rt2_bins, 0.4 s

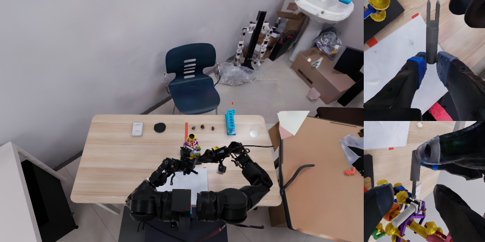R 271 -65 193, -14 85 -51, -21 48 85, 36. L 249 -25 174, 28 -54 -79, -56 -76 33, 10. Camera -139 9 1249, 53 2 -85, 1 -100 -2

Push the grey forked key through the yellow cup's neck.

0 128 137 122 134 131 120 157 128 128 128 128 128 128 255
